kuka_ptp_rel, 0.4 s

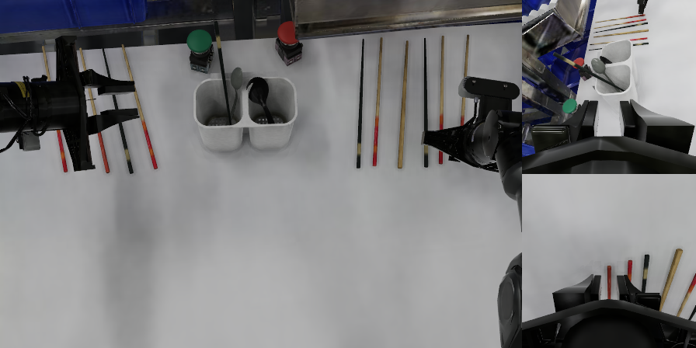R joints -6 126 -88 0 43 3, 471 -348 35, 26 -3 -96, 15 99 1, 20. L joints -1 114 -96 -55 66 -69, 466 147 225, 32 -74 -59, -93 -14 -33, 21. Camera 108 -30 1019, 31 0 -95, 1 -100 0

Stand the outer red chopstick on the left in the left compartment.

R: GRIP(19.2)
L: PTP_REL {A1 -2.04, A2 1.75, A3 2.09, A4 22.84, A5 -4.24, A6 17.98}
L: GRIP(21.4)
